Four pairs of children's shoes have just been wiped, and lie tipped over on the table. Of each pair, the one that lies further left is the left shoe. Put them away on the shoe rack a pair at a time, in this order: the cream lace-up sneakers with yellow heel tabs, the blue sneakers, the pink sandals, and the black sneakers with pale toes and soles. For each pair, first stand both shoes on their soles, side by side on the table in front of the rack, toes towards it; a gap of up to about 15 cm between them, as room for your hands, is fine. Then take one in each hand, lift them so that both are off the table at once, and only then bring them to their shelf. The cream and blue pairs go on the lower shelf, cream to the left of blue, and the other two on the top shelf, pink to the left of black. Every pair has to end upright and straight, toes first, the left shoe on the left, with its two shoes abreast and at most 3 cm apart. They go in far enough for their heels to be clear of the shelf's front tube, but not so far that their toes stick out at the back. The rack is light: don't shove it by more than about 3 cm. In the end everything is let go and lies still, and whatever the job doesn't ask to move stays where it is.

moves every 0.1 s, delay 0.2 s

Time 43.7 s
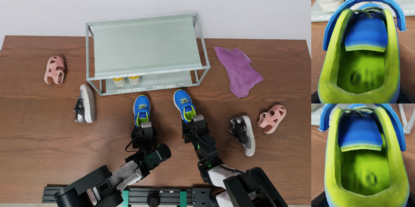C574 R537701292476543587597500526059 L487706285486544589599507512060

R498497498 L512484505503501494490
R498498498 L507491503502500497490
R498499498 L504495501
R499501497 L502498500
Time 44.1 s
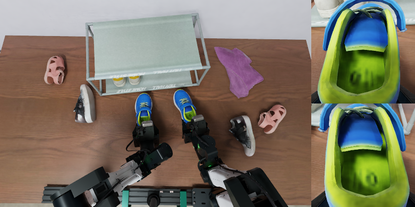C574 R537700292476542587596500526059 L489702286488543590599503512060

R500501498
hold
hold
hold
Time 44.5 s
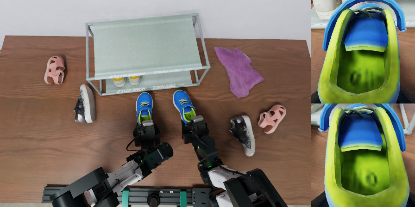C574 R536701291476542587596500527059 L490701287488542590599502512060

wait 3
R500502507500506500504 L500500500500500499504
R499505514501513499500
R493503535503518500500
R490496556507522501500
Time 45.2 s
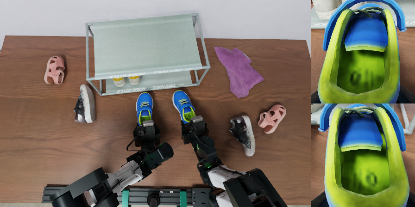C574 R535701291476543587596499527060 L490701287488542590599502512060

R491492572509519503500
R495495576508515503500
R497499576505509502500
R499501576504506502500
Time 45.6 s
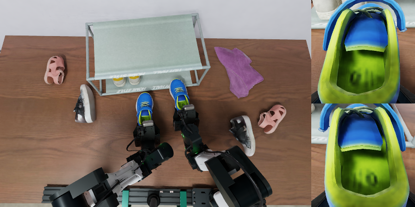C574 R529702307488538592599498514060 L490701287489542590599502512060

R499502573504504501500
R495504570503502501500
R495507561
R496509553
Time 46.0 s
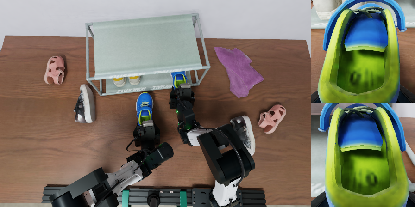C574 R527702331494534594600499507060 L490701287489542590599502512060

R499514539498501501500
R501519528495501501500
R503519518494501501500
R504516513495502501500
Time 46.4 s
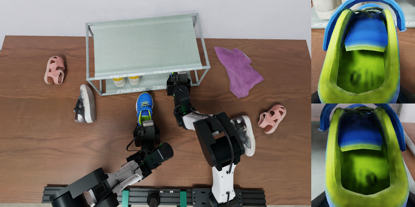C574 R525705346494535593600499507060 L490701287489542590599502512060

R504510511497502501500
R505508509498502501500
R505508507498502501514
R505508506498502501514
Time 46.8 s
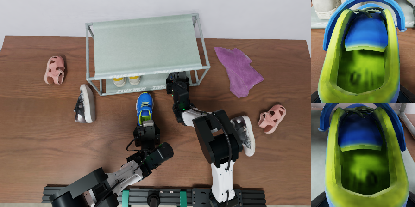C574 R524709348494540591600498508060 L490701287489542590599502511060

R502504497498501501508
R499500489
R502497472 L499500500
R508493458
